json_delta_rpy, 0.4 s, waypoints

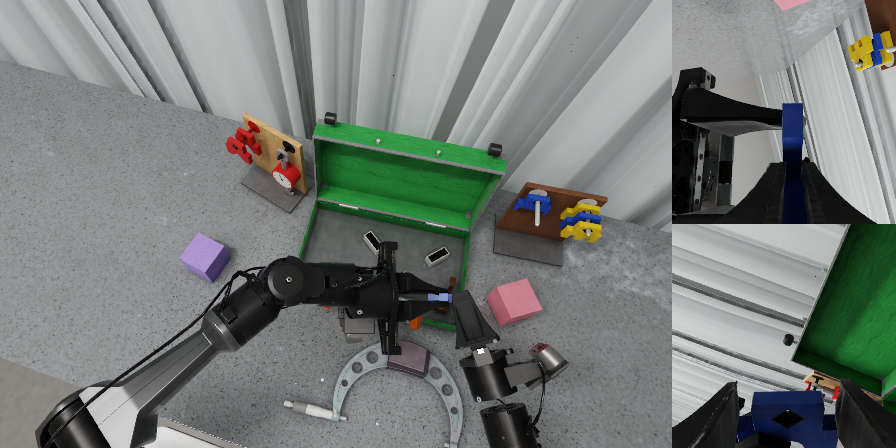R 372 -105 234, 84 52 15, 30 -20 -93, 51. L 364 -68 239, 35 -88 -31, 93 29 24, 10. Camera 156 12 807, 43 13 -89, 29 -96 0

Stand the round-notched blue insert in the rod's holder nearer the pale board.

{"right": {"position": {"x": -20.5, "y": -14.1, "z": -7.4}, "rotation": {"roll": -0.8, "pitch": 0.2, "yaw": -0.2}, "grip": 0.52}, "left": {"position": {"x": 4.8, "y": 18.5, "z": -13.0}, "rotation": {"roll": 9.8, "pitch": -8.7, "yaw": -2.6}, "grip": 0.00}}
